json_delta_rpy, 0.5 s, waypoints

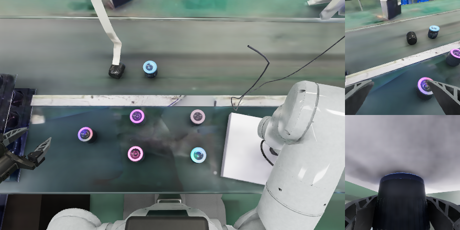R 153 -482 71, -49 -59 -64, 77 -64 0, 58. L 256 417 204, 76 -27 -59, -35 -94 -3, 79. Camera 150 -7 847, 27 0 -96, 1 -100 0

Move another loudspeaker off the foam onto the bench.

{"right": {"position": {"x": 2.0, "y": 2.0, "z": 36.0}, "rotation": {"roll": 0.3, "pitch": 0.1, "yaw": -0.1}, "grip": 0.22}}
